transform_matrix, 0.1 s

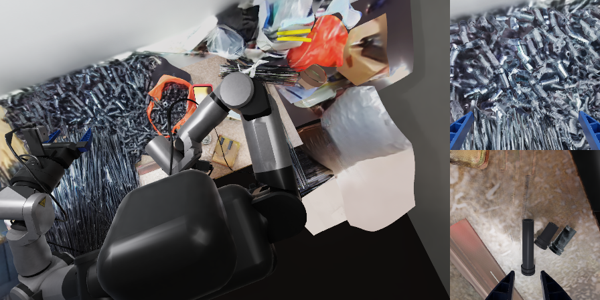R 220 17 55, 1 0 -100, -89 46 0, 24. L 436 310 232, 77 -24 -59, -29 -96 0, 102. Camera 102 -119 875, 15 -5 -99, -35 -94 -1
right matrix: -0.464 -0.886 0.007 0.220 -0.886 0.464 0.004 0.017 -0.007 -0.005 -1.000 0.055; gripper: 0.024
left matrix: 0.561 -0.295 0.774 0.436 -0.176 -0.956 -0.237 0.310 0.809 -0.003 -0.588 0.232; gripper: 0.102

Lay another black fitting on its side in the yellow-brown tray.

right matrix: -0.467 -0.884 0.002 0.217 -0.884 0.467 0.000 0.014 0.000 -0.002 -1.000 0.033; gripper: 0.025
